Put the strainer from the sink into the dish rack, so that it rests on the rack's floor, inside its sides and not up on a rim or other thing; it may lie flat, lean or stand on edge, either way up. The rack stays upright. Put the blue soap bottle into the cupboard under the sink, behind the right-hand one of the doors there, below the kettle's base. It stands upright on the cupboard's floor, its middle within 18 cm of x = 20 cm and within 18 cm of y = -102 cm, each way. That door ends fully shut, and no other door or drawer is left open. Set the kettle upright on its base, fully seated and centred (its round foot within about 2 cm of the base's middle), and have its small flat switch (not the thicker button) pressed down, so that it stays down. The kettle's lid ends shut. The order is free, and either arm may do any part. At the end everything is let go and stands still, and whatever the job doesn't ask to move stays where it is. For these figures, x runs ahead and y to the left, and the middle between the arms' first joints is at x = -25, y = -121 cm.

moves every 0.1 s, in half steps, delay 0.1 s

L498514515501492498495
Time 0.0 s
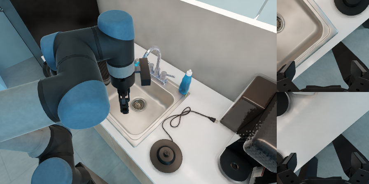C552 R576611238500600499506499400085 L488613327499600499507499400085

L495528532503486495495
L491554558505474491485
L487570573506466490489
L483588592506456485478
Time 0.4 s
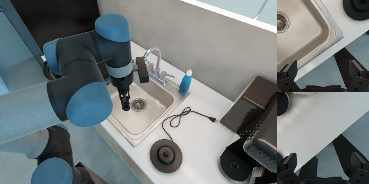C552 R576611238500600499506499400085 L487618334503600501517500402074

L482596601507454483487
L482602605507452483475
L480604604508452486486
L479606602506452485476
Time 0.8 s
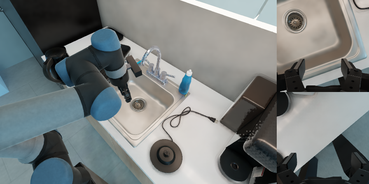C552 R576611238500600499506499400085 L485634352513599508545502411050

L480608600506454485488
L488618588504464489483
L491626578504472493493
L497636561501486498494
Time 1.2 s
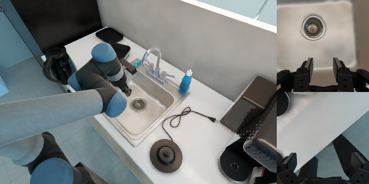C552 R576611238500600499506499400085 L483653370518597517566501425029

L500640551500492500500
L508640542
L514640543
L522628545
